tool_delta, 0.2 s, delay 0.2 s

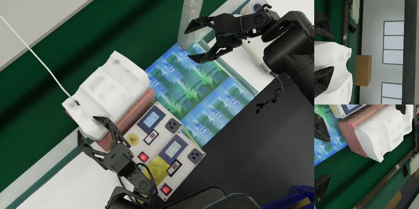R 89 895 454, -74 67 9, -13 -27 95, 66. L -206 943 221, -70 8 71, 71 -4 70, 56. Camera 1142, 0 96 29, 100 0 0

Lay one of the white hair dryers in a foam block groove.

R500500500500500500501 L541499480500499500505
